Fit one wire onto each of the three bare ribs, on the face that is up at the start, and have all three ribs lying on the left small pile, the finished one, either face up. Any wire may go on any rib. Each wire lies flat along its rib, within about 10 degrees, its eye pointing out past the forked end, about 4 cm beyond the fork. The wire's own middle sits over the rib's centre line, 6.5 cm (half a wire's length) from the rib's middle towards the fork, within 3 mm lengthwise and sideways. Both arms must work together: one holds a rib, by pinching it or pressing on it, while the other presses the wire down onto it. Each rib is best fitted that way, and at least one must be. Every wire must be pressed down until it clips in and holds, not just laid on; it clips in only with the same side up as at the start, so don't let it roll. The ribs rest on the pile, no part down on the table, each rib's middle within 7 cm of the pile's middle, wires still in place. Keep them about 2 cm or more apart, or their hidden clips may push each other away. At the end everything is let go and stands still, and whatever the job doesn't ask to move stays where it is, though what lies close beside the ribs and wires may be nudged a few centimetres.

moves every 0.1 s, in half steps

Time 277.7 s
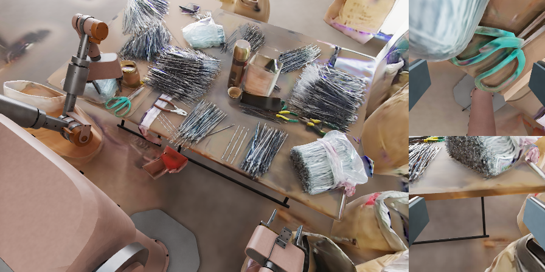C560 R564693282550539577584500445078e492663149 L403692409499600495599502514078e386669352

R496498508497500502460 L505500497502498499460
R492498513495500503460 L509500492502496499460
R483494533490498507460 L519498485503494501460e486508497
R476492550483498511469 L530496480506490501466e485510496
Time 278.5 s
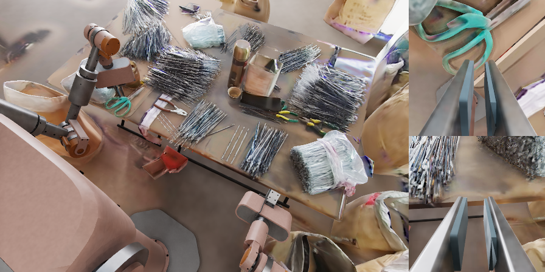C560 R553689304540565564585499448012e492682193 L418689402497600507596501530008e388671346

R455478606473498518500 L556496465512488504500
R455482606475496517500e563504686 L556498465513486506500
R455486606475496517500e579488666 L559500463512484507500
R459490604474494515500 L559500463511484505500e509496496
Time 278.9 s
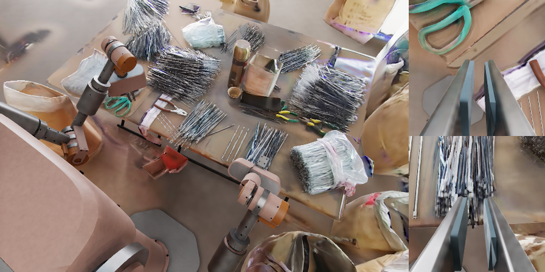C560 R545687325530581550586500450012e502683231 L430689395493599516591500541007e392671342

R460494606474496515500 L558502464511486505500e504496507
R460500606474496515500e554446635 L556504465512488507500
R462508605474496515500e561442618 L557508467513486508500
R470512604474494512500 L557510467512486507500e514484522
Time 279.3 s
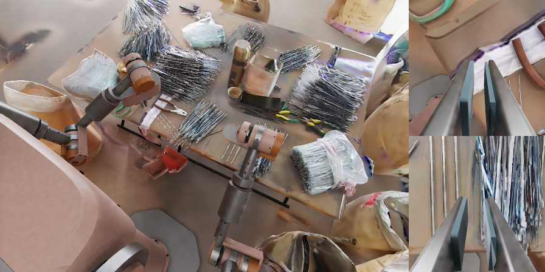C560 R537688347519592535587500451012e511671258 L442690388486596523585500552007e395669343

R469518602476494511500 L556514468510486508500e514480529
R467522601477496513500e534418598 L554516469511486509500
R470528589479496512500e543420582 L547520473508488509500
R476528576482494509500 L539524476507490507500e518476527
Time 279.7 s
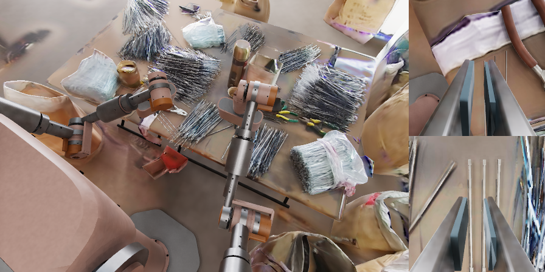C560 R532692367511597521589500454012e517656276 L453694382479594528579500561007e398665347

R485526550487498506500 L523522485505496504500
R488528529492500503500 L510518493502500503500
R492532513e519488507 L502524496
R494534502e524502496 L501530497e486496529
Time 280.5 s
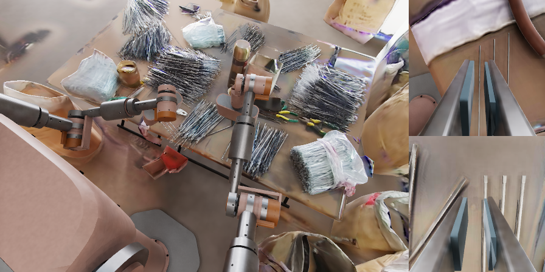C560 R530700373509598517589499454012e520649282 L455702381477593529578500562007e397663354

R496506498
R496504498
R496504498
R499504498
R499502498
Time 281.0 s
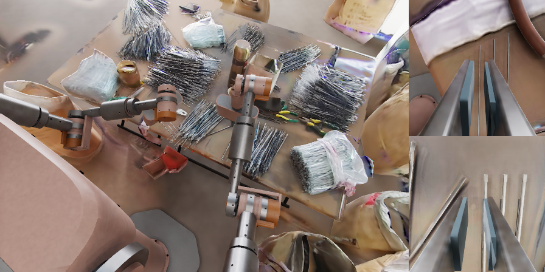C560 R530701373509598516589499454012e520650282 L455702381477593529578500562007e397663354

hold
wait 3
L503504493
L505508489
R503504493 L511508483
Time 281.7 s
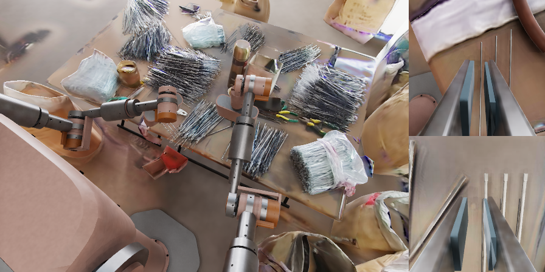C560 R530701373509598516589500454012e521650281 L456703380477593529578500563007e397663353

R504508485e520512487 L514508478500504500500e506492508
R504508485e524512486 L514504481e504490514
R506506487 L508500487
R504510492 L503508493
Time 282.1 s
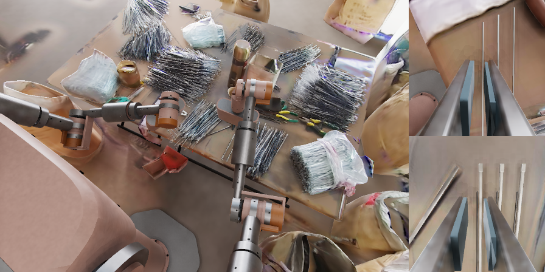C560 R530703370509598516589500454012e523652279 L458704377477593530579500561007e398662354

R501516497 L501516497
R500514500 L500516500
R500510500e518498498 L500512500e496496512
R500506500e518498498 L500506500e499494513
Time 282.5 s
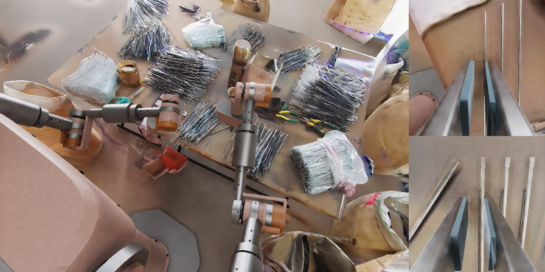C560 R529706370508598516589500454012e524653278 L458706376477593529579500561007e397662354

R504502499
hold
hold
hold
R504502502
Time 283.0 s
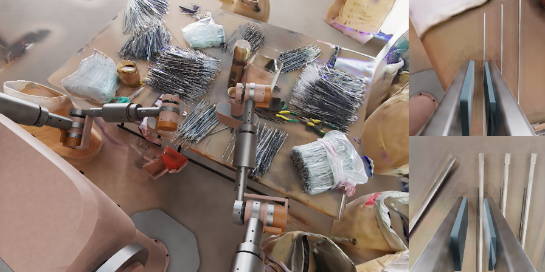C560 R530706370508598516589500454012e525653278 L458706376477593530579500561007e397662355

R505502504500498500500
R505500504 L502500503
R505500504 L503502508
R504508502 L502504506
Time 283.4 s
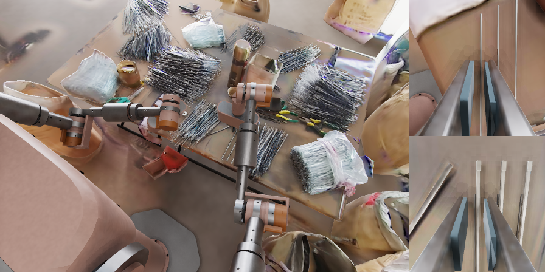C560 R531706370509598516589500455012e526652278 L459707377477593530579500561007e397662355

R503514501e515500497 L499506503
R500514500e517498496 L500508500
R502512499 L500508500
R502504499 L500504500e498496508
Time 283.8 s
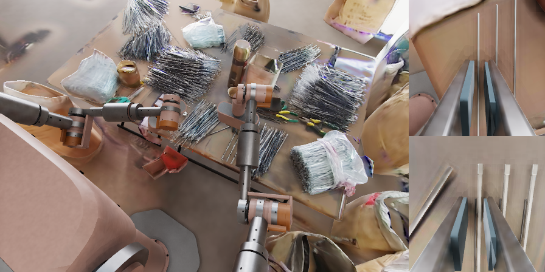C560 R531708371508598516589500455012e528652278 L459707377477593530579500561007e397662355

Le499496510
hold
hold
hold
R500502500
R500504500
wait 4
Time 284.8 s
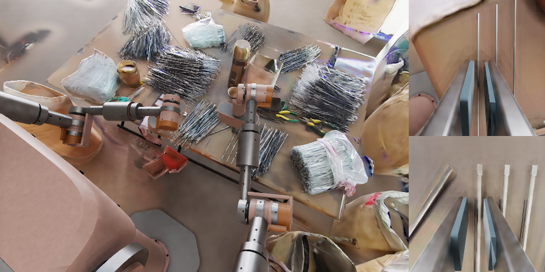C560 R531708371508598517590500455012e528652278 L459707377477593530579500561007e397661356

R500502500500500500488 L500502500500500500493
R500502500500500500488 L500502500500500500493
R500502500500498500495
R500502500500500500495
R500502500500500500495
R500498500 L498494501505504504500
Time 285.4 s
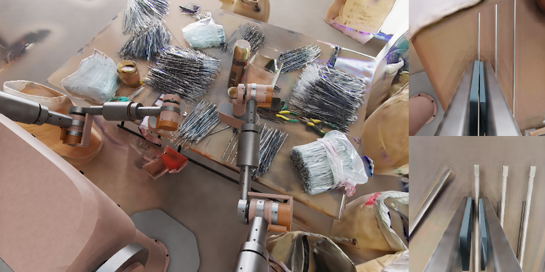C560 R531708371508598517589500455005e528652278 L459707377477592531579499561000e397661357

R500496500 L499486503511508509500
R499490498500502500495 L497484507515518512500
R497484499500506500495 L494484509518526512500
R496482501500510500495 L486482522512526507500
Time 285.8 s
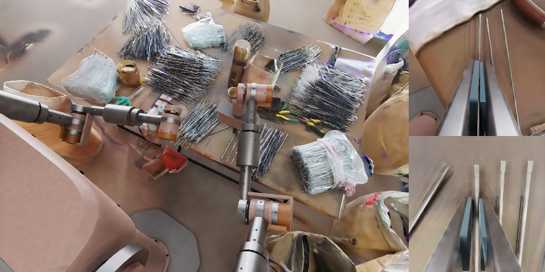C560 R531707370509598515588500453005e528652278 L458705379476587542587500549000e397660358

R494482499500512500495 L476486533507524503500e462518511
R492486498501516502495e505494504 L483472525499528498500e461520509
R492490498501518502495e503494505 L497458509489532495500
R492492498500518500495 L518454491487544494500
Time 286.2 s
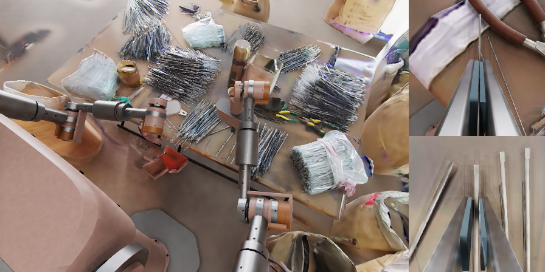C560 R530705370510598515581501442005e528651279 L456698382487589544596501526000e391662361

R491494497499520498495 L532458476488554496500
R489498498500518500495 L551472457489556498500e503504491
R487500499500518500495 L562486445492556498500e516510473
R489502498500520500495 L567496434492556498500
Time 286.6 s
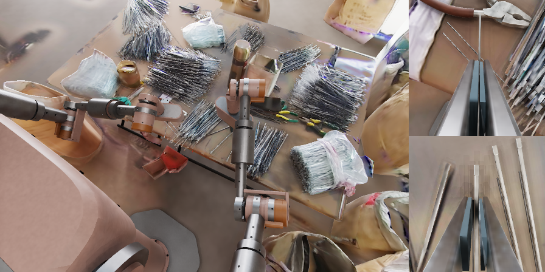C560 R528704370512598513572501430005e526651280 L466694374505592539599502485000e391662362

R489502498500520500495 L566498437494558499500
R491504497500518500495e501496504 L561502443497558499500e512502485
R489506495500518500495e502496503 L558504447498558501500e509508477
R492510496500516500495 L554508447497556499500
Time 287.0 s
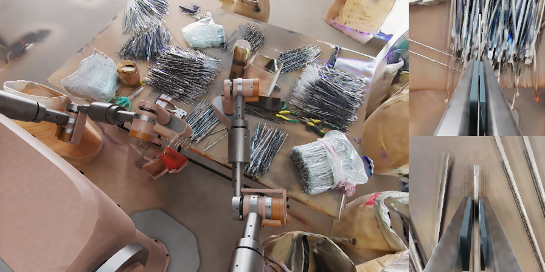C560 R526705369514598512561501421005e524651280 L479694362520593531583501444000e394662360

R492514498500514500495 L552508451499556498500
R494518499500510500495 L549518451500552500500e504510481
R494518499498506501495 L549530451500548500500e506520462
R497514499 L534532461497526499500
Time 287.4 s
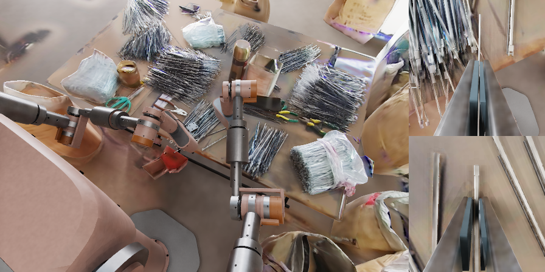C560 R526708369514598510555501417005e523651280 L489698352530593522557501418000e395663357

R498508501 L518526476497508499500
R500504500 L507514488
Re511498498 L502504496e499510481
Re512498499 Le499510481
